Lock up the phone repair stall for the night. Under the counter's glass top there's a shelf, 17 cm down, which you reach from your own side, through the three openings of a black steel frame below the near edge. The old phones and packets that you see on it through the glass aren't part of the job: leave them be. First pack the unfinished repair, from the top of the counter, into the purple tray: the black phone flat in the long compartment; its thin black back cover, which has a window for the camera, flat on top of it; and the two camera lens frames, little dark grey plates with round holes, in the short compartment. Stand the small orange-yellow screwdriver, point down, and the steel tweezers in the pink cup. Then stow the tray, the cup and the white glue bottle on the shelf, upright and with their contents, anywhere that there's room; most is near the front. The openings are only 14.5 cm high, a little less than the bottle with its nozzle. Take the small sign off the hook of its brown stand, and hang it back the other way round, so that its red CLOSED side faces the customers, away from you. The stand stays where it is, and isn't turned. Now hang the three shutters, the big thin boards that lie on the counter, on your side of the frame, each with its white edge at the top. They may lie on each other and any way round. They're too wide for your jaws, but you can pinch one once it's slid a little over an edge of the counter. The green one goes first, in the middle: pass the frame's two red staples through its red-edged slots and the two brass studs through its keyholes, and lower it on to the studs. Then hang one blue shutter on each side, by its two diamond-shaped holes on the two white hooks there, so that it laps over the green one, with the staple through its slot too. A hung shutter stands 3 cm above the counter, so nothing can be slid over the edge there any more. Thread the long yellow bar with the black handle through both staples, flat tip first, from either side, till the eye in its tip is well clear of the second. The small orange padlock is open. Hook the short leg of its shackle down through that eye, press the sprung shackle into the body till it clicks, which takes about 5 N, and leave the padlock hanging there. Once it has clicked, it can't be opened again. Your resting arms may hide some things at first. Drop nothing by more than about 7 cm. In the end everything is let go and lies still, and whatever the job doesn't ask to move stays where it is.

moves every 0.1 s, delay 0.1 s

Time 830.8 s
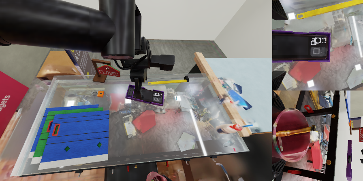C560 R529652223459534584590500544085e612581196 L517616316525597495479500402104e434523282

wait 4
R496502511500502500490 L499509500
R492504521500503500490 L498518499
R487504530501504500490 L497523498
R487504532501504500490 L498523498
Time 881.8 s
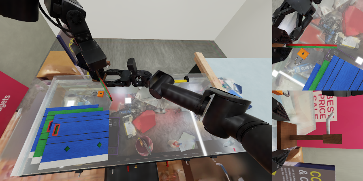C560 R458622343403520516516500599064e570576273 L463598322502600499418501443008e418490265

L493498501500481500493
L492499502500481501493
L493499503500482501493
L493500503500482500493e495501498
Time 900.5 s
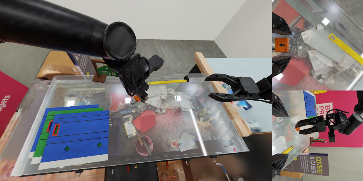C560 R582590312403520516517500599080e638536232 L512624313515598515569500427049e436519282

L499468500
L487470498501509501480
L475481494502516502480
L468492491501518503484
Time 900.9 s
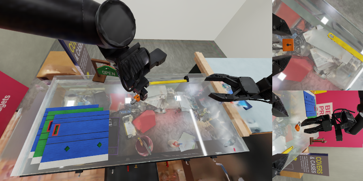C560 R582590312403520516517500599080e638536232 L509615311516598513562500422040e433514281

L469496490501519502494
L469498490501519502500
L468498489501518502500
L469498489501518502500
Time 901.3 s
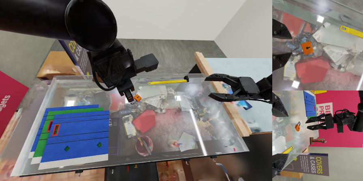C560 R582590312403520516517500599080e638536232 L497614307516598510537503407030e424512277

L469499488501518502500
L469499488501518502500
L467500487501518503500
L467500487501518503500
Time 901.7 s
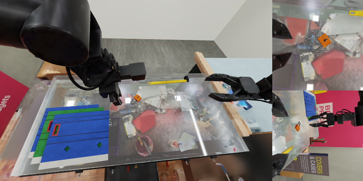C560 R582590312403520516517500599080e638536232 L485614302515599507510505401030e413510271

L467499487501519502500
L467499488501519502500
L466499488501518503500
L467500488501517503500
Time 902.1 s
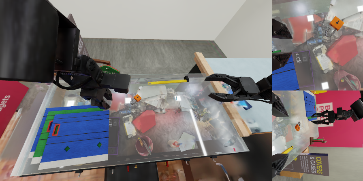C560 R582590312403520516517500599080e638536232 L473614297514599504481507402030e403507262

L467499488501517502500
L467499488500518502500
L467499489501518502500
L467499490501517502500e477505468
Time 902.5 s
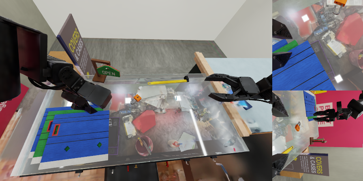C560 R582590312403520516517500599080e638536232 L461614292511599501454506411030e394504251

L468499489501517502500e478508468
L469500489501517502500
L469500490501517502500
L469499491501517502500
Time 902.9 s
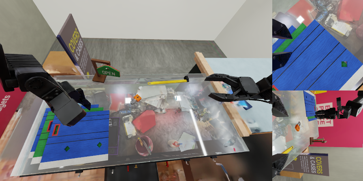C560 R582590312403520516517500599080e638536232 L448614287507600500431505428030e386506240

L468499491501517501500
L469499491501517501500
L469499492502517502500
L470499492502518502500
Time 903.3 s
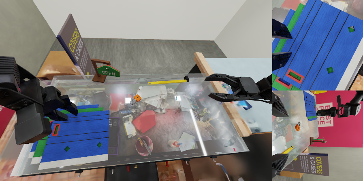C560 R582590312403520516517500599080e638536232 L436614282504600499414503450030e381510229

L472499492501516501500
L482499497501509501500e495513486
L486499498501508500500e496512489
L487500495501510500500
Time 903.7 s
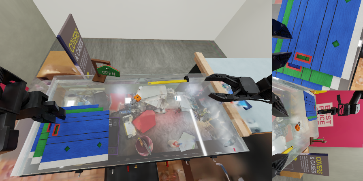C560 R582590312403520516517500599080e638536232 L426613279502600499405501469030e379514223

L485500496501508501500
L489499497501506500500
L493500499501504500500
L495500499501503500500
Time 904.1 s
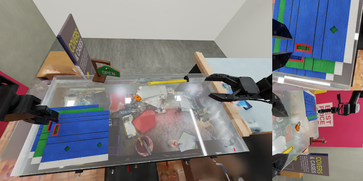C560 R582590312403520516517500599080e638536232 L421613277501600500402501480030e378517220

L494500498500504500500
L494501498500504500500e500501498
L493501499500504501500
L493500498500504501500
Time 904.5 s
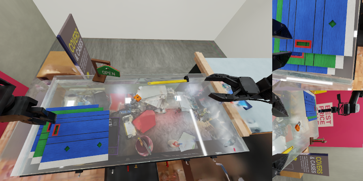C560 R582590312403520516517500599080e638536232 L419613276500600500401500486030e378518219

L494500498500503500500
L498500499
L500501500
hold
